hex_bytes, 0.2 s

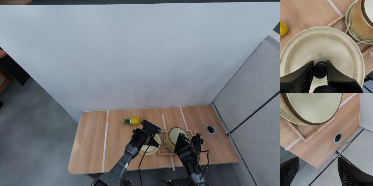R 313 768 255, 52 75 41, 31 -61 73, 69. L 40 796 310, 18 94 30, 85 1 -53, 23. Camera 936, -1 76 65, 100 1 0

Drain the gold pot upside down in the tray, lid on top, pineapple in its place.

5BA73986F8096449B03D59819647FB73B7FE9E5EB6
